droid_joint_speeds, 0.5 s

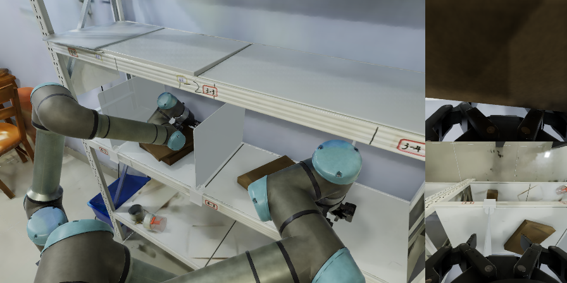R joints 45 -127 112 -95 -71 -40, 372 -410 216, 46 1 -89, 1 100 1, 88. L joints 70 -67 98 -160 -81 -11, 759 254 21, 63 -7 -77, 10 99 0, 88. Camera -161 -411 778, 68 43 -60, 53 -85 0

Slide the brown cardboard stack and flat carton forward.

[0.00, 0.00, 0.00, 0.00, 0.00, 0.00, 0.00, -0.02, -0.10, 0.15, -0.04, -0.02, 0.03, 0.00]
